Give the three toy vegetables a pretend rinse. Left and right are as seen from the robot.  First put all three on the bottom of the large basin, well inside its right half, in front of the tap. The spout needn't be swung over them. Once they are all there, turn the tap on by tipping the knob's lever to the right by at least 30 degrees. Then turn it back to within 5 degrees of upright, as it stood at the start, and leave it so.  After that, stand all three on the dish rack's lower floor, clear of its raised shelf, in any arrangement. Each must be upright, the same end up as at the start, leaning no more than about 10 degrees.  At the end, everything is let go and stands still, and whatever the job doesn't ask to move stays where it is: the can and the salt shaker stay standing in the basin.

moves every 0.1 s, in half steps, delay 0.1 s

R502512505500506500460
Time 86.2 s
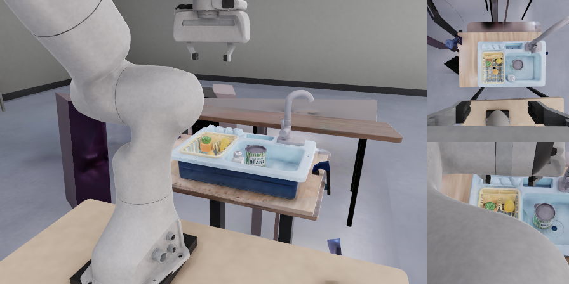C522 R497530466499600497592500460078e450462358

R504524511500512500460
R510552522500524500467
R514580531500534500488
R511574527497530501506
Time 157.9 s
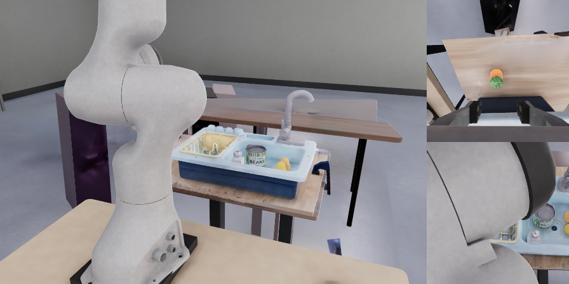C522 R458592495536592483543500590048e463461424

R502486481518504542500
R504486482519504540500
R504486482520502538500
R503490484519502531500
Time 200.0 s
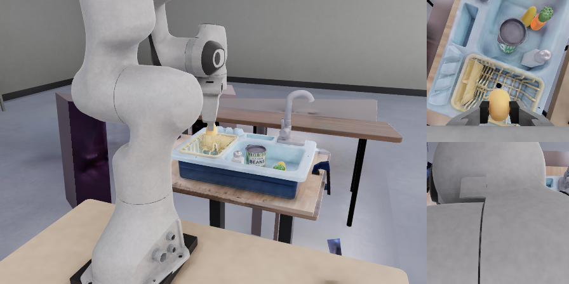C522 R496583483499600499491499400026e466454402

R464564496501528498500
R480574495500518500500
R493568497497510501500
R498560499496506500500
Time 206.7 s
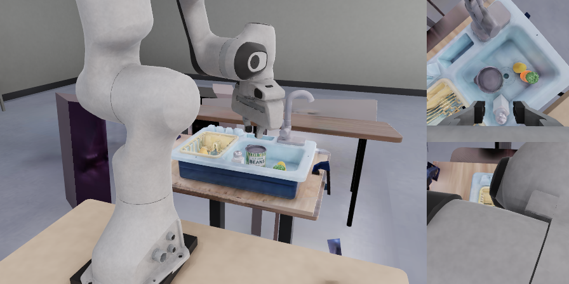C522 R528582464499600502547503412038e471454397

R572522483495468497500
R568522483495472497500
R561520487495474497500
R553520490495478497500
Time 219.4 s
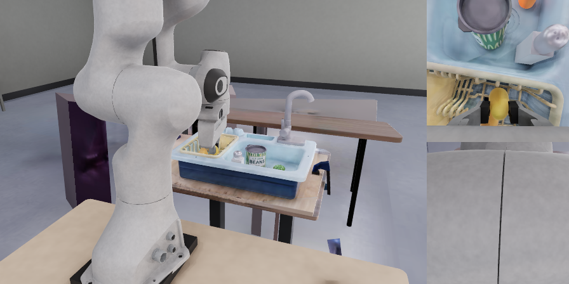C522 R499599476499600499476499403024e473457413

R509516518
R509516518
R507516514
R506514511
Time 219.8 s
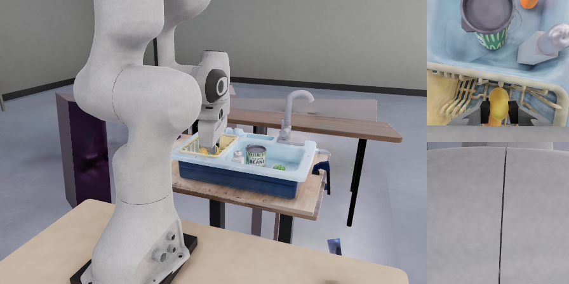C522 R500600477500600500475500403024e474458414

R504510506
R501504503
hold
R499494497
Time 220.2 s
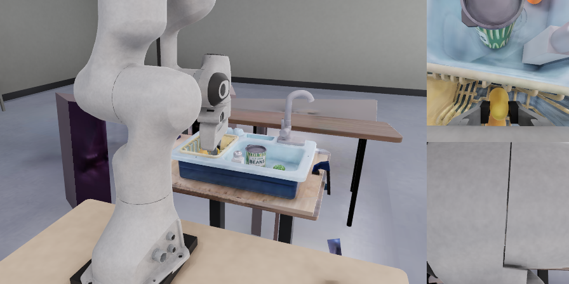C522 R500602478500600499475499403024e476459417

R499492497
R499492497
R499492497
R499492497
R499492497
R499494497
R497494496
R498496495
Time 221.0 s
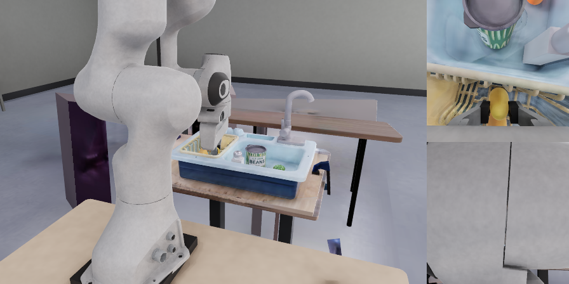C522 R501602479500600500475500403024e476459417

R496498494
R496500494
R496500494
R497500496
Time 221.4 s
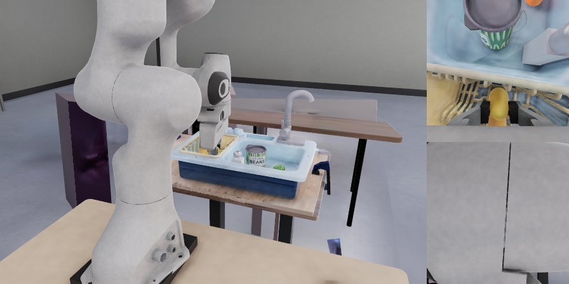C522 R500601478500600500475500403024e476459417

hold
hold
hold
hold
R499500502500500500514
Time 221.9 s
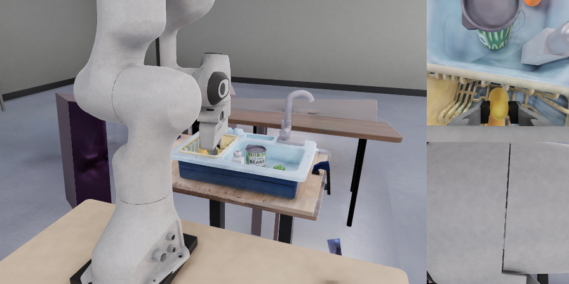C522 R500601478500600500475500403024e476459416

R499500502500500500511
R499500502500500500506
hold
hold
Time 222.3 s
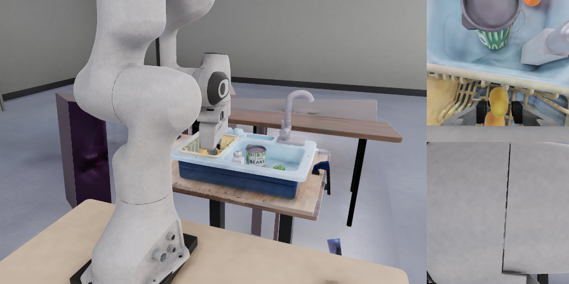C522 R500601478500600500475500403033e476459416

hold
hold
R499480502
R499462502
R502420501
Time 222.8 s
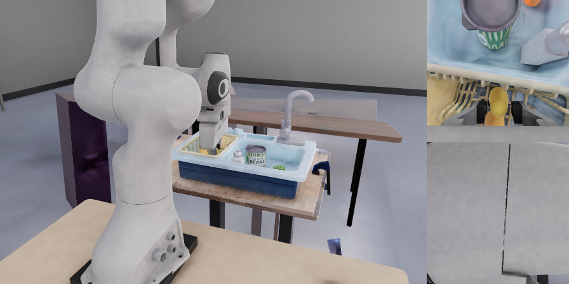C522 R500601478500600499475499403033e475458415

R502386501502498501500
R524392487504482502517
R542410471505464503517
R561450455505454504507
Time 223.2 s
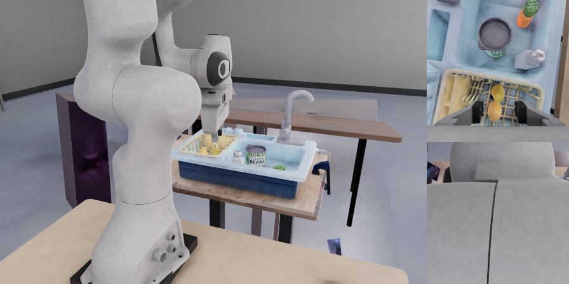C522 R502587477501600498480498402047e469455404

R573486443503450504500
R576508441500448504500
R578516442500446504500
R581516445501444503500
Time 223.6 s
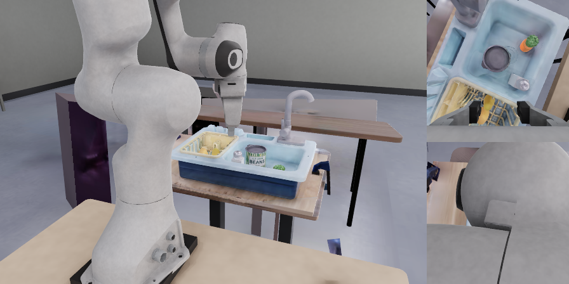C522 R512582470500600500505500400049e466454395

R583514446500442500500
R584516449500442500500
R584516449500442500500
R585518451500444500500
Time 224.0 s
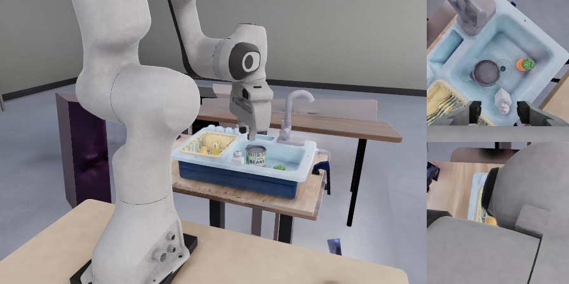C522 R523583461499600500533500406049e469454394

R582518457500448500500
R570518469501458498500
R564518477499464497500
R557520482499468497500
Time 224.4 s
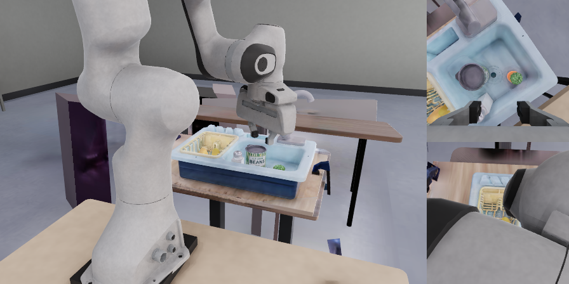C522 R532583454499600501554501416049e471454393

R551520484498472499500
R549520485498476499500
R546518486498480499500
R540518490498486499500
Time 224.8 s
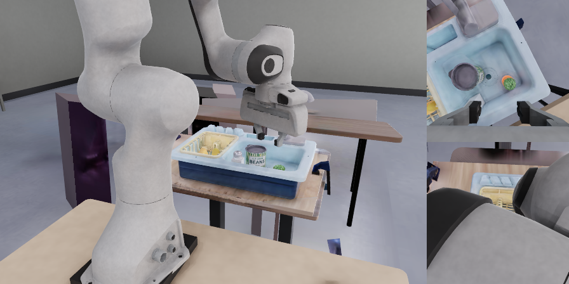C522 R537583452499600501565501424049e472454393

R537516491498486499500
R537516491498486499500
R538516489498486499500
R538518489498486499500
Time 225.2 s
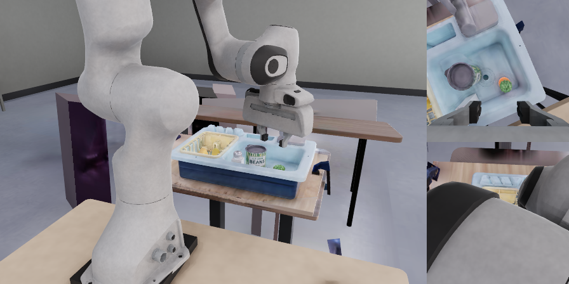C522 R539583450499600501569501428049e473454394

R533518491498488499500
R529518494498492499500
R526516497
R523516498
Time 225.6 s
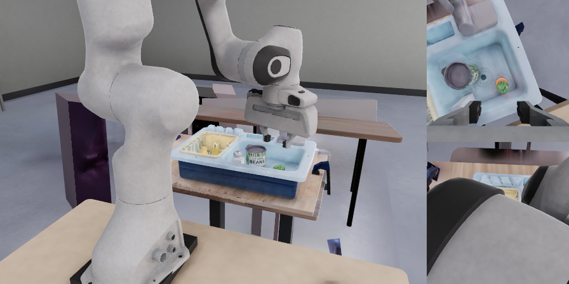C522 R541583449499600500572501430049e474454394

R523516498
R523516498
R521514499
R516512499
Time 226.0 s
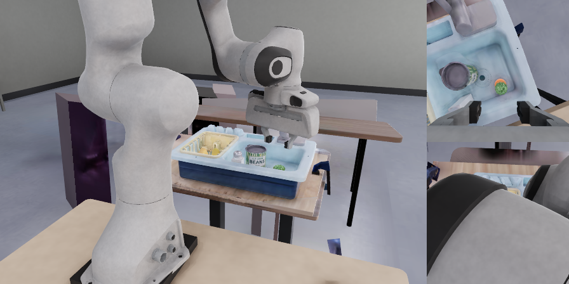C522 R542584449499600500573501431049e475455396

R508506502
hold
R496498503
R495494502
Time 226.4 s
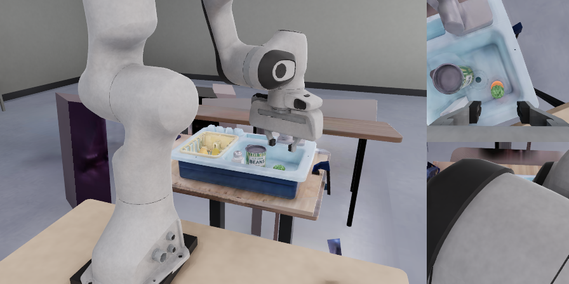C522 R544586449500600499573499432049e477455398

R495494502
R495494502
R495494502
R495494502
R495494502
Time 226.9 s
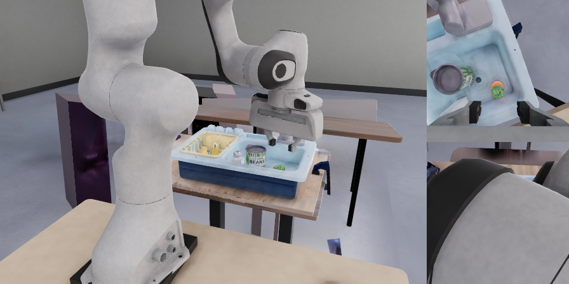C522 R544586449499600499573500431049e477455398

R495494502
R493496501
R494496499
R494498499
R492500498
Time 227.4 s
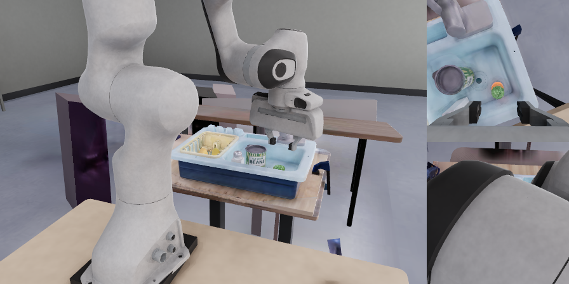C522 R544585449500600500573500431049e477455398

R492502498
R494502499
hold
hold
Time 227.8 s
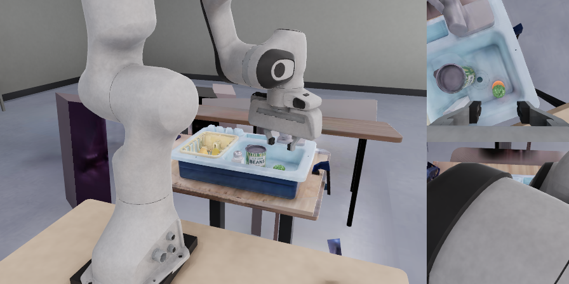C522 R543585449499600500573500432049e476455397

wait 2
R500516500
R500530500
R501552498
R504568500
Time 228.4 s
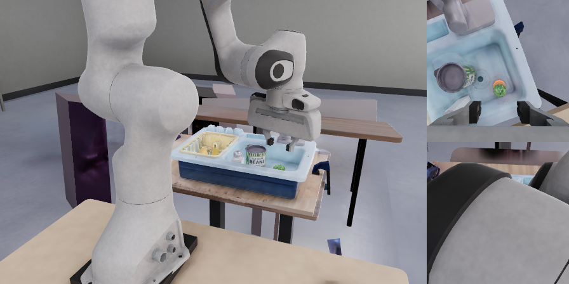C522 R543586449499600501573501431049e477455398

R507574499
R511572501
R513564501
R514554504
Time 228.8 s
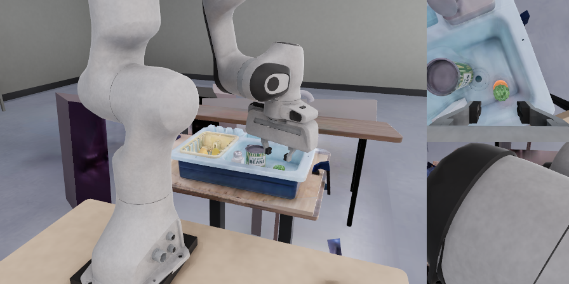C522 R541593448498600501572502431049e480456403

R515544505
R515538505
R517534506
R517536506
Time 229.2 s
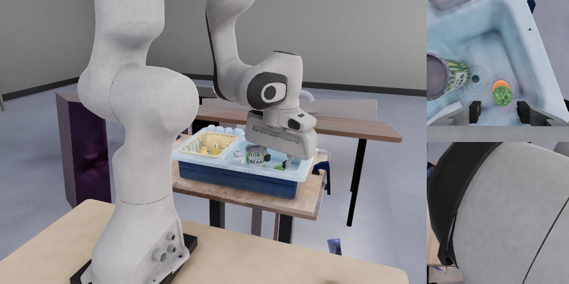C522 R541598448498600501572502431049e483458408

R517536506
R520534505
R520530505
R521524503
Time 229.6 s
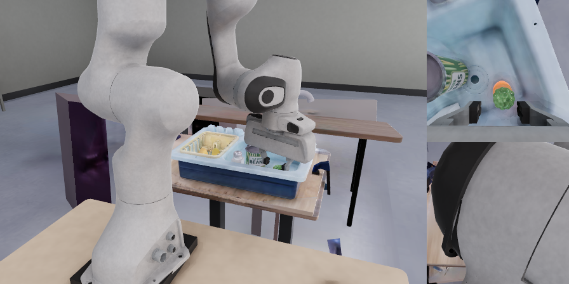C522 R541600448498600501572502431049e484458410

R521520503
R521518503
R521518503
R519518502
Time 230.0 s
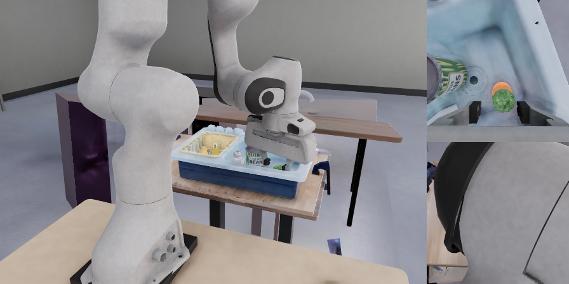C522 R541601449499600501573501431049e485459411

R513516501
R506510501
hold
hold
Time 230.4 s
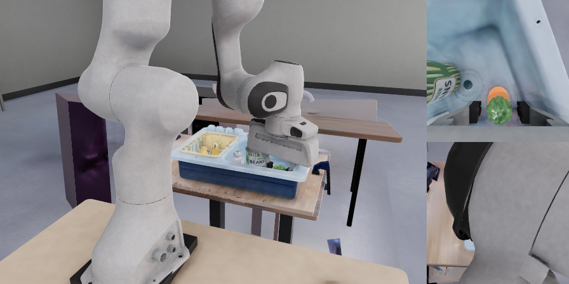C522 R543604449499600499573500432049e488461414

R497492501
R498492499
R498492499
R498492499
R496492498
R496492500
R496492500
R496494498
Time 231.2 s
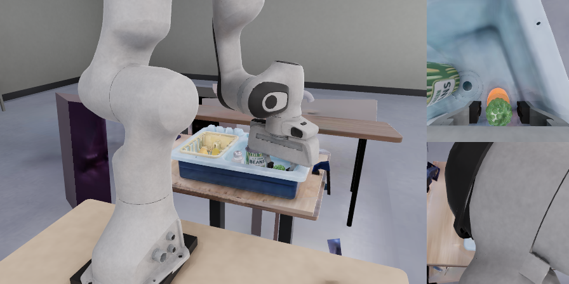C522 R544603449500600500573500432049e488461414

R495498497
R494500495
R494502495
R495500496
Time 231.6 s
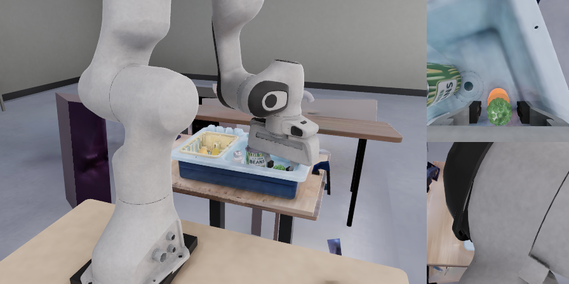C522 R544603449500600500573500432049e487460414

hold
hold
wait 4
R500502500500500500495
R500502500500500500495
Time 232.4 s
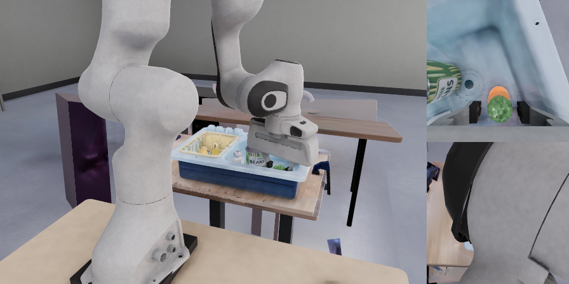C522 R543603449499600500573500431047e487460413

R500502500500500500494
R500502500500500500494
R500502500500500500494
R500502500500500500494
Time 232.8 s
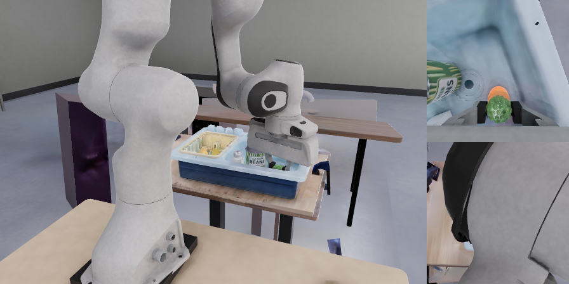C522 R543603449499600500573500431032e487460413

R500502500500500500494
R500502500500500500494
R500502500500500500494
R500502500500500500495
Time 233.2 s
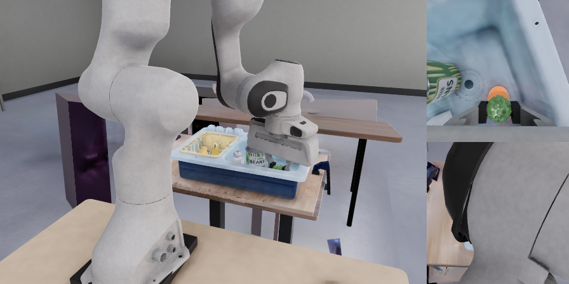C522 R543603449499600500573500431028e487460413

R500502500500500500494
R500502500500500500507
hold
R500482500
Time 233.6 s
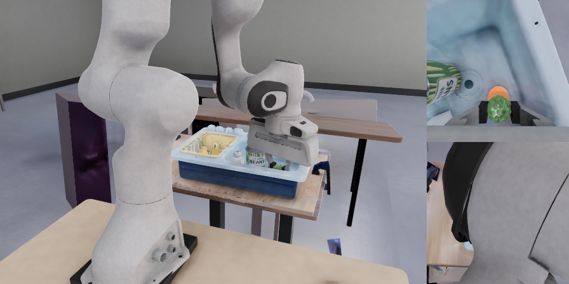C522 R543603449499600500573501431028e487460413

R500462500
R502420501
R502382501
R485358508501498498500
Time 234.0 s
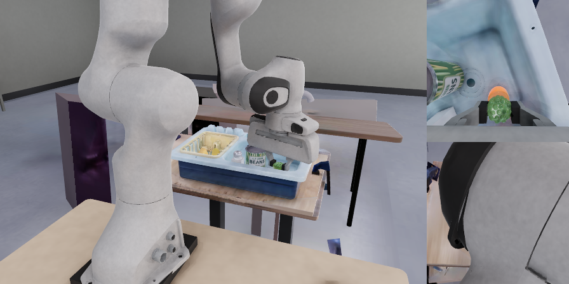C522 R543599449498600499573501432028e484459409

R466348517502496496500
R439388527502492496500
R418434530501490494500
R403474532498486495500
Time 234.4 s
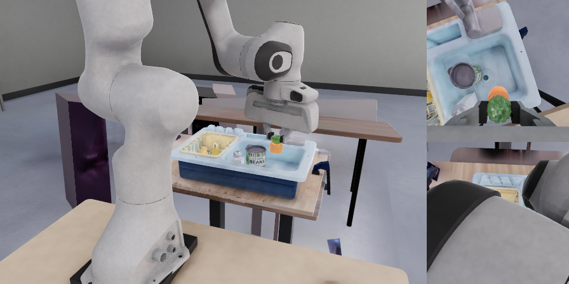C522 R539580452498600501576502435028e473454393

R420498524495490496500
R425504524495490496500
R427500528497488496500
R420496533498488495500
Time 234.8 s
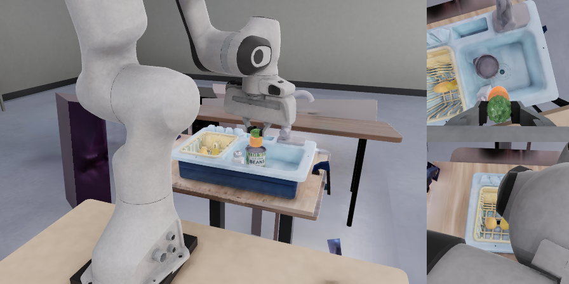C522 R526579456498600500580502440028e467454388

R434492529500490496500
R428492531500490496500
R424490531502490496500
R413492535502490496500
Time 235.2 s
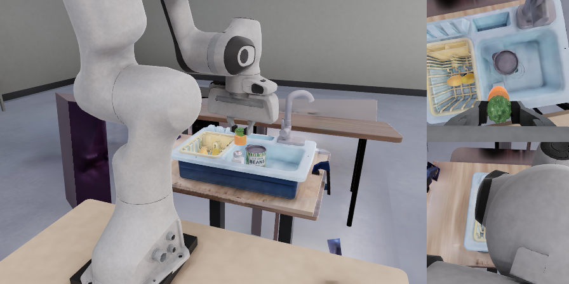C522 R516579461498600499585501447028e465454387

R427492530502492496500
R424492531503492499500
R421494532503492499500
R418494534503490499500
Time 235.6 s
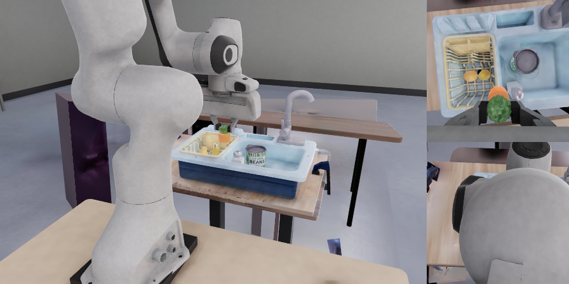C522 R505579465499600499588500453028e463454386

R421520532501492498500
R429544529503494499500
R450546521
R474564514
